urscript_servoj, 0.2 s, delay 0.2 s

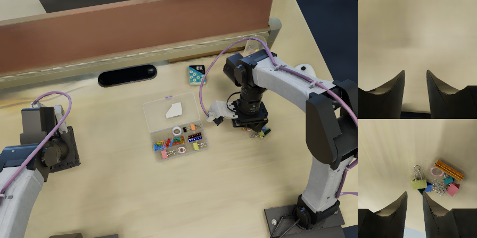R joints 18 115 81 -74 -6 -72, 272 -236 55, -32 1 -95, 95 -1 -32, 21. L joints -3 70 48 -46 -4 -8, 240 303 109, 39 5 -92, 11 -99 0, 30. Camera 3 43 868, 38 -6 -92, -16 -99 0
servoj([0.3216, 1.9985, 1.4079, -1.2862, -0.1050, -1.2568]) # right
rq_move(192) # right
servoj([-0.0569, 1.2149, 0.8446, -0.8010, -0.0670, -0.1475]) # left
rq_move(166) # left

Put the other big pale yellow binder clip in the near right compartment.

servoj([0.3383, 2.0879, 1.4909, -1.3407, -0.1454, -1.3252]) # right
rq_move(194) # right
rq_move(167) # left
